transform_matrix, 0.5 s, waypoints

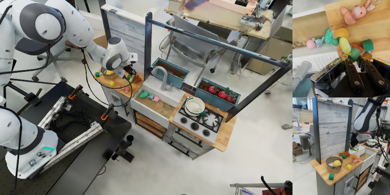R 653 -39 106, 20 -10 -98, 18 98 -6, 18. Camera 134 -515 926, 44 29 -85, 56 -83 0
matrix: -0.964 0.175 0.199 0.653 0.159 0.983 -0.097 -0.039 -0.213 -0.061 -0.975 0.106; gripper: 0.018

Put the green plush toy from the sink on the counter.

matrix: -0.917 0.355 0.184 0.691 0.346 0.935 -0.078 0.059 -0.200 -0.008 -0.980 0.086; gripper: 0.000
